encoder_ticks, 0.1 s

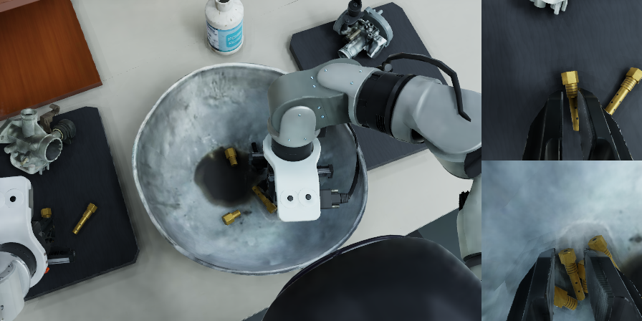R joints -93 -41 105 30 19 -42 69, 253 -79 21, -32 11 -94, 31 95 0, 21. L joints -36 63 -17 -2 -67 60 1, 338 226 39, 58 -18 -79, -30 -95 0, 9. Camera 83 60 690, 34 -14 -93, -38 -93 0
992,1586,3244,2393,2265,1567,2831,21,1641,2767,1854,2021,1285,2734,2065,9

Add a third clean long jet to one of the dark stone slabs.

1004,1611,3240,2455,2276,1533,2850,21,1639,2756,1843,2027,1295,2728,2062,0
